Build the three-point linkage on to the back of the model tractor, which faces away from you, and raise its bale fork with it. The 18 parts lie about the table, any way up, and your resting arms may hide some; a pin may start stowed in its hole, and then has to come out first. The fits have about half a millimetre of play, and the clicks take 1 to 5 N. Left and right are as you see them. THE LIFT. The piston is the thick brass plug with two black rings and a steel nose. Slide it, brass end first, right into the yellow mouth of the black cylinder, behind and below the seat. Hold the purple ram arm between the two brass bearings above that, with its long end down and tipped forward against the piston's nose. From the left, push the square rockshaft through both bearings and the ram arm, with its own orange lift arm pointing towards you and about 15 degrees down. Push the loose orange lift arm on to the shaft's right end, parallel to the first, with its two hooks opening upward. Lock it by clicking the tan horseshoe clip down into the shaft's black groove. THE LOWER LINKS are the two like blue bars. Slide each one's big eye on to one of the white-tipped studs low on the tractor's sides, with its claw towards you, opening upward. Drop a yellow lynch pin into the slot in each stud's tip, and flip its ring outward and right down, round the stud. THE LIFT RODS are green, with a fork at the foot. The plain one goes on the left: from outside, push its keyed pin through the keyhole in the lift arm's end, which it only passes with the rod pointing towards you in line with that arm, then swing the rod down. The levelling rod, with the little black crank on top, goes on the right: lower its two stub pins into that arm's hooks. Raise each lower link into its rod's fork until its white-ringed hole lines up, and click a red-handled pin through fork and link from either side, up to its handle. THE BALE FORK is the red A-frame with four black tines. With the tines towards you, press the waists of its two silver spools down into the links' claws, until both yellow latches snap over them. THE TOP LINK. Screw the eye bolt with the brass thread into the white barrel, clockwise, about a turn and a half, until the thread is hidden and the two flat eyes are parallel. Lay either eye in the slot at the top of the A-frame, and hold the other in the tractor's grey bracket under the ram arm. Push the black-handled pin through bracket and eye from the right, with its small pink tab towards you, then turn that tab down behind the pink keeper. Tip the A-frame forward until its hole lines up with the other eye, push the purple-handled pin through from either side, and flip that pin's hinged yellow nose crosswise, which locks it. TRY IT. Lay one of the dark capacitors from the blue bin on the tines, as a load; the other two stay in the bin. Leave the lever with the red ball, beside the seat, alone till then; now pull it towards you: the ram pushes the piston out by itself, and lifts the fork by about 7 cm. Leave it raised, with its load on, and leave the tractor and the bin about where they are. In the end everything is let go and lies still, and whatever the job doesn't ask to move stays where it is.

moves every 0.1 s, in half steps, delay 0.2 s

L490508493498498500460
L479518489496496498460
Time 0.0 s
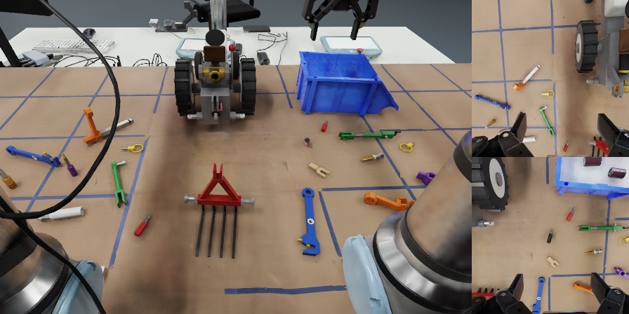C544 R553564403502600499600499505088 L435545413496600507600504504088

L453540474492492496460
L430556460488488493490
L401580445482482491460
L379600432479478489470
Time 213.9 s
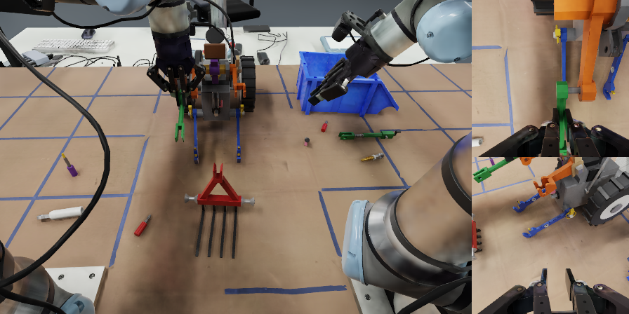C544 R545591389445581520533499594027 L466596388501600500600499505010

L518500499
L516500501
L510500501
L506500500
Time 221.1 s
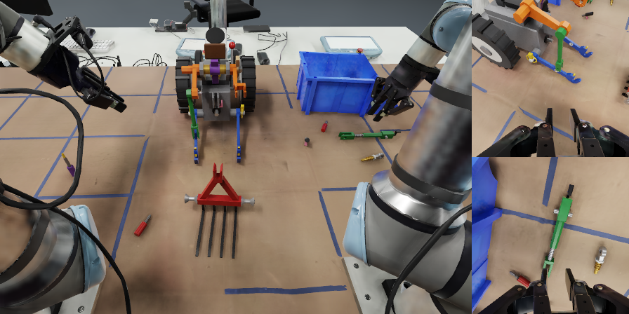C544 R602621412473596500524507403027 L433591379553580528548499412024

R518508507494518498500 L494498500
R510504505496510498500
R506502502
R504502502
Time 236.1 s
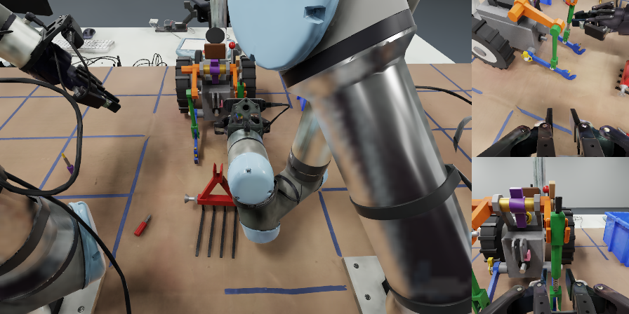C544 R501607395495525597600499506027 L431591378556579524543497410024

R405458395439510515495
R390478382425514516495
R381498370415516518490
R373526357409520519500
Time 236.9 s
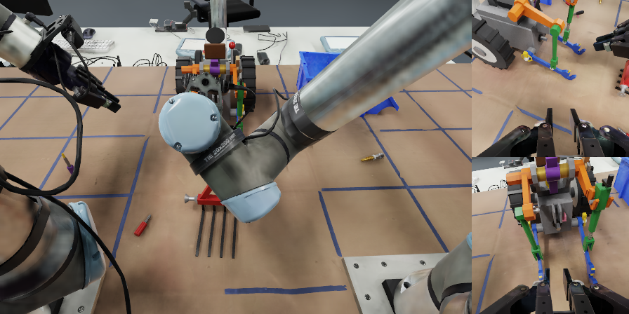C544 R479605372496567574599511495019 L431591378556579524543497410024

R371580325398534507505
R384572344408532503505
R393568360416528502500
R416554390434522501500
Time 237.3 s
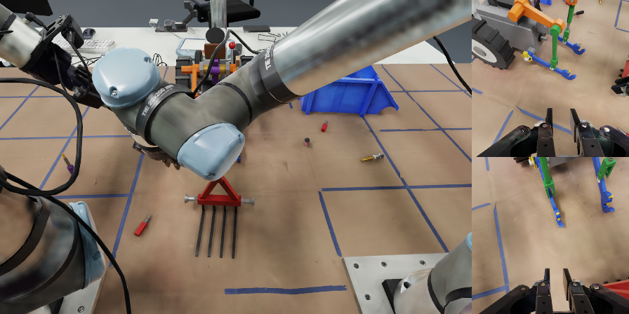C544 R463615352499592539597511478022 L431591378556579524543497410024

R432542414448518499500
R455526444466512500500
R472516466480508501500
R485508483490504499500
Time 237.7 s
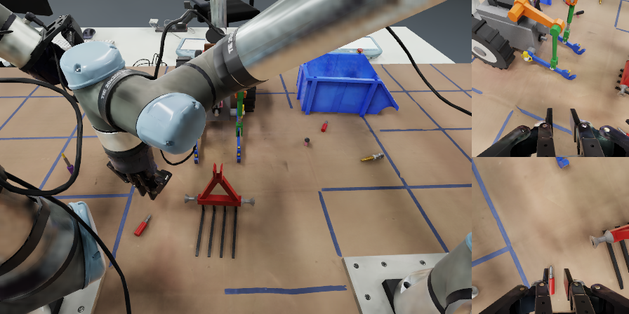C544 R452622338501600510594503466022 L431591378556579524543497410024

R492504492
R496502498
hold
hold
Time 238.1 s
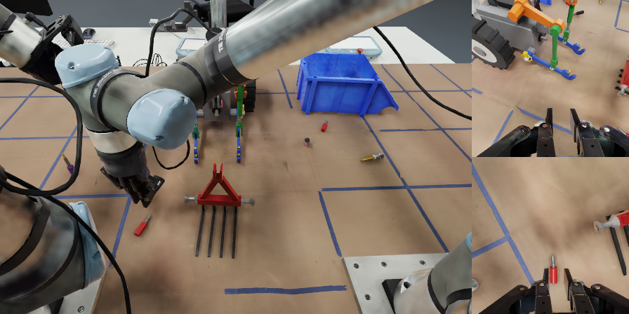C544 R449623334501600504593500464022 L431591378556579524543497410024

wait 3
R500510500
R500518500502498500500
R500538502502496500500
R502558502504494498500
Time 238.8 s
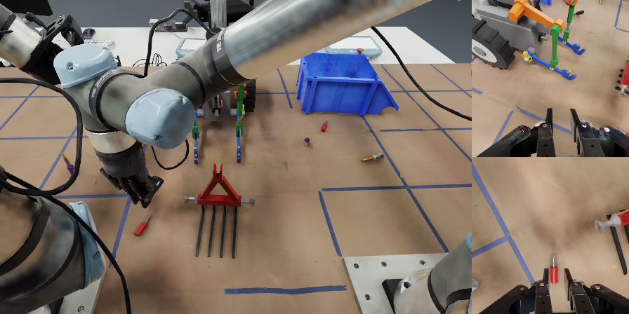C544 R449624334501600503593500463022 L431591378556579524543497410024

R502566502504494498500
R502570502504494498500
R502566502
R502560502
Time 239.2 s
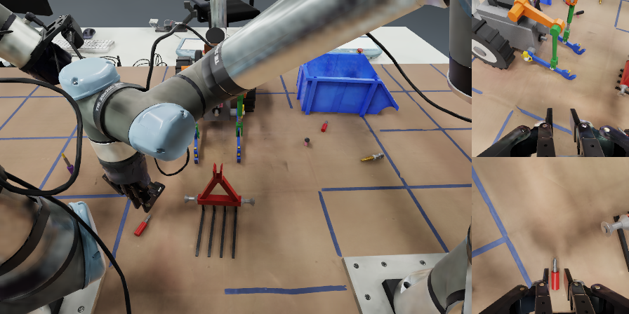C544 R449629335501600504594500465022 L431591378556579524543497410024

R502548502
R502538502
R502526500
R502516500
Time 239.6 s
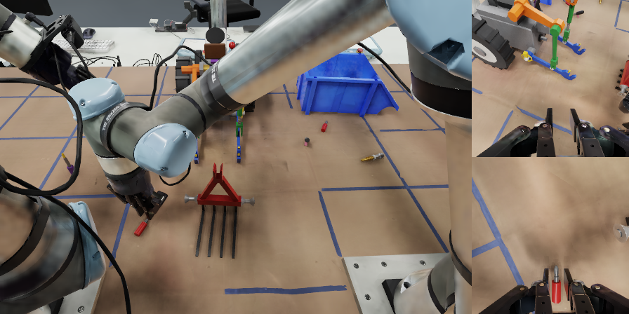C544 R449637335501600505594500466022 L431591378556579524543497410024

R502508500500500500478
R502502500500500500478
R502500500500500500478
hold
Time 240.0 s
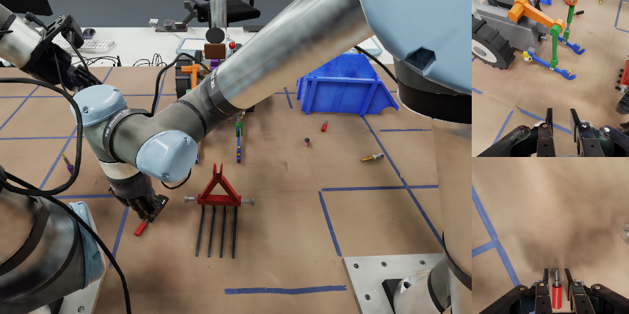C544 R449639335501600505594500467022 L431591378556579524543497410024

R502498500500500500485
R502498500500500500495
R500498500500500500495
R500498500500500500495
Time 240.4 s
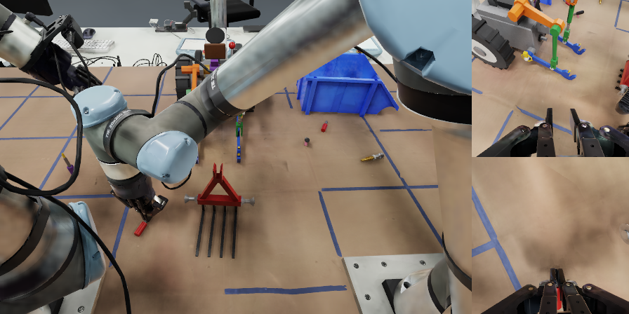C544 R449639335501600505594500467006 L431591378556579524543497410024

R500490500 L504496498494500496506
R502482500 L508494498491500489506
R502460504502502500495 L516486499477498479506
R502438508 L524480497468498468506
R507408528512512507495 L534472498450498455500
R514386545517522511495 L542464496439498445500
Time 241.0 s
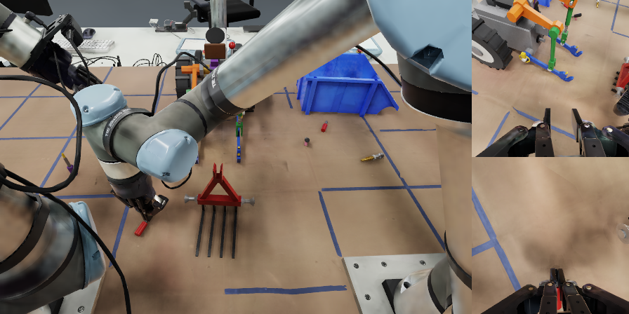C544 R449638335502600505594500467006 L432590378559578521543491410029

R524368575529540520495 L546458496427500440500
R537356600539554526495 L550454497421500438500
R544348624546564534495 L548456496423502442500
R551342639550572541495 L544458496427504448500
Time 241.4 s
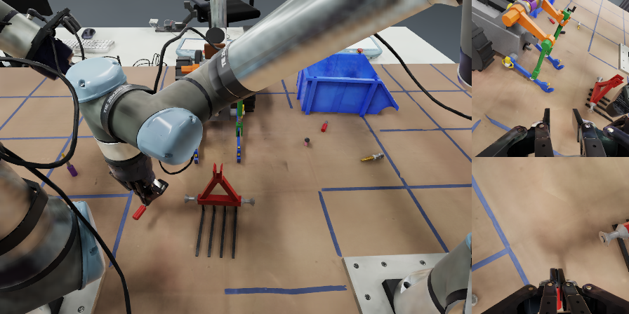C544 R451626340499599512591506459006 L437587377574567504539462416030

R554338647552574549495 L534466498440506459500
R556336653551576555495 L526474499452506469500
R555346643547570555495 L518482501469504480500
R551356633543564554495 L512490501481502487500
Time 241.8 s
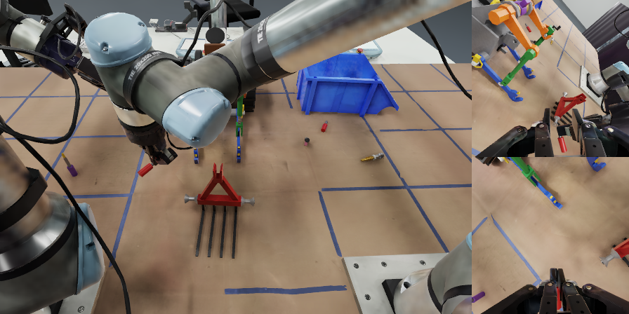C544 R456608356490594533574530439006 L442582377587547485526431432030

R543382606534550546495 L506494500490502493500
R534406584526540537495 L504496500
R523436555519526525495
R514460535511516517495
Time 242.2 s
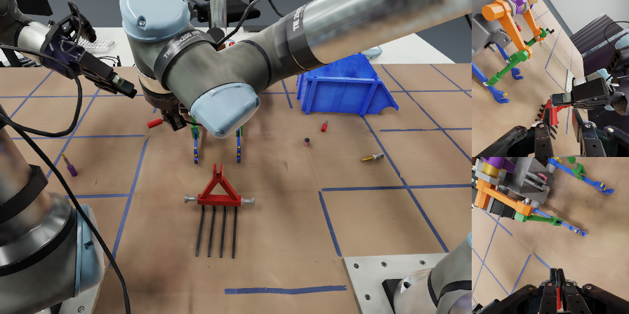C544 R462591372482583553547555431006 L443580377589540479520423440030

R507476518506508508495
R503486510504504504495
R502490504
R502494502
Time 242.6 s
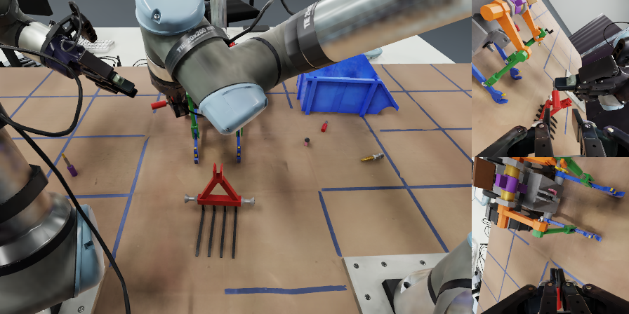C544 R464586377480578559536562430006 L444580377590539479519422440030

R502494502
hold
hold
hold
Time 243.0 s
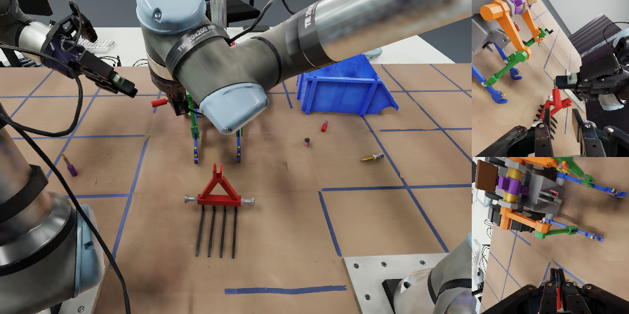C544 R464585377480577560535563431006 L444580377590539478519422440030

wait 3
L506504498
L514508497
L530514496500498500500
L544518492
L551522491500496502500
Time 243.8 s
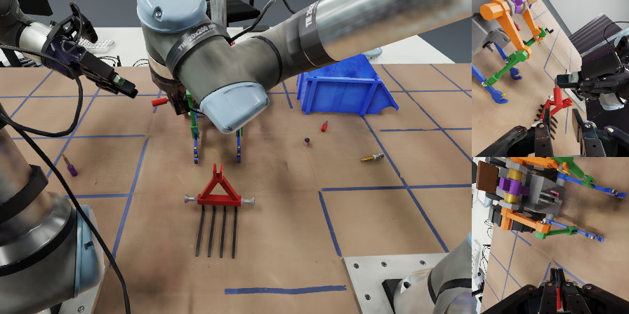C544 R464585378480577560535563431006 L444581377589539479520422440030

L555522491
L553522491
L549520490
L540516492
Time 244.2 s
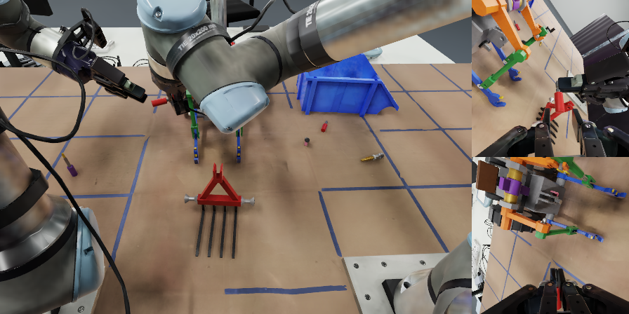C544 R464585377480577560535563431006 L450583376590540480521423440030

L532512494
L520508495
L512506497
L506502498500500500470
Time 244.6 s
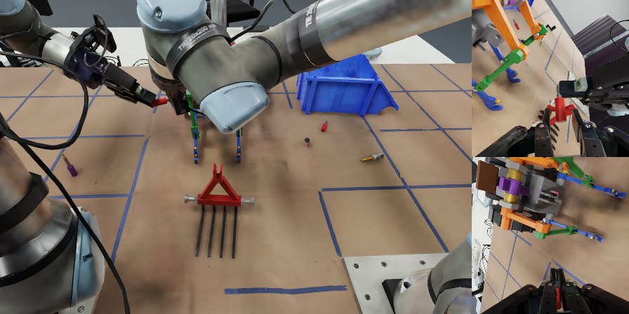C544 R464585377480577560535563431006 L455585375589540480521423440030

L504500500500500498470
L502500500500500498470
hold
L500500500500500500484
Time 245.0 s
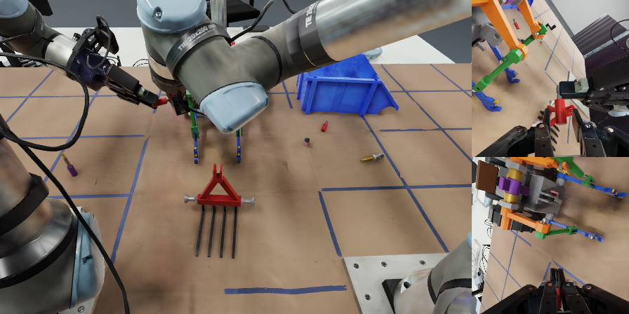C544 R464585377480577560535563431006 L456586374589540480521423440023

L500500500500500500486
L500500500500500500486
L500500500500500500486
R498500498500500500517
R498500498500500500517
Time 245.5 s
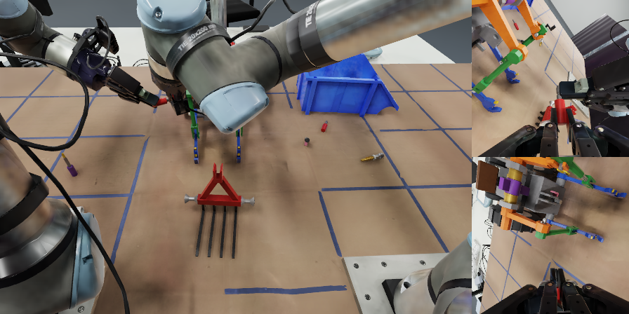C544 R464585378480577560535563431006 L456586374590540480521423440014

R500500498500500500517
R500500498500500500517
R500500500500500500513
hold
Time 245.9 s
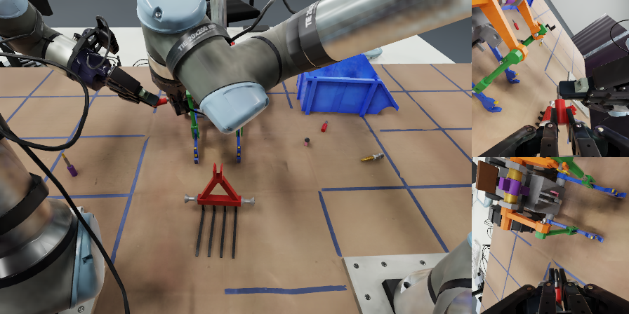C544 R464585378480577560535563431016 L456586374590540480521423440014

hold
R500492494
R503486488
R507470476
R512454465
R516460461502490492500 L500502502
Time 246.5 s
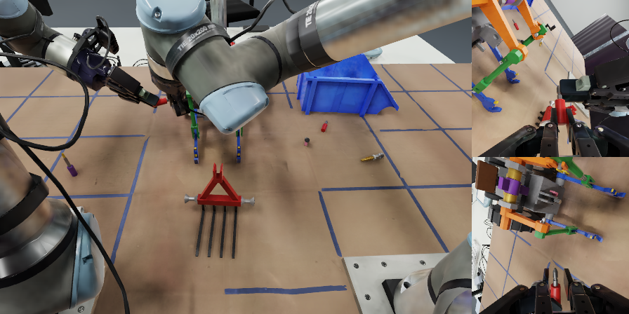C544 R464584377480577560535563431022 L456586374590540480521423440014

R520474461503482482500 L500506502
R519520477508462464500 L495526514502506502490
R520564495511448448500 L491546524502510504490
R517616517514430431504 L482582541504520506490
